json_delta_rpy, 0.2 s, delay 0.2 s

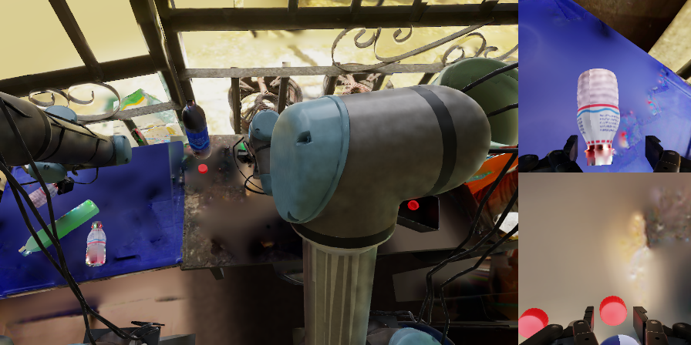R 545 -50 22, 21 2 -98, 10 99 4, 45. L 503 606 -16, -18 47 -86, 73 65 20, 74. Camera 78 8 867, 46 -6 -89, -4 -100 5

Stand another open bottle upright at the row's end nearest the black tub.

{"right": {"grip": 0.51}, "left": {"position": {"x": -7.5, "y": 3.8, "z": -0.7}, "rotation": {"roll": 0.5, "pitch": 0.4, "yaw": 0.7}}}
